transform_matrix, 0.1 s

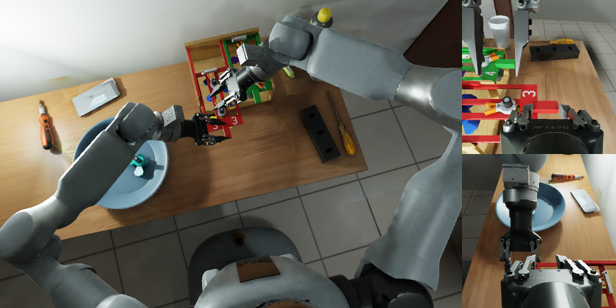R 518 13 229, -4 64 -77, 100 6 0, 36. L 463 -9 121, 0 -76 -65, -100 -4 4, 45. Camera 160 34 1109, 22 -4 -97, -19 -98 0
right matrix: -0.043 0.998 -0.036 0.518 0.768 0.056 0.638 0.013 0.639 0.000 -0.769 0.229; gripper: 0.036
left matrix: 0.055 -0.998 0.002 0.463 -0.649 -0.037 -0.760 -0.009 0.759 0.041 -0.650 0.121; gripper: 0.045

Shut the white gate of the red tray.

right matrix: -0.044 0.998 -0.035 0.518 0.768 0.056 0.638 0.013 0.639 0.001 -0.769 0.229
left matrix: 0.063 -0.998 0.026 0.514 -0.642 -0.061 -0.764 -0.003 0.764 0.031 -0.645 0.122; gripper: 0.000
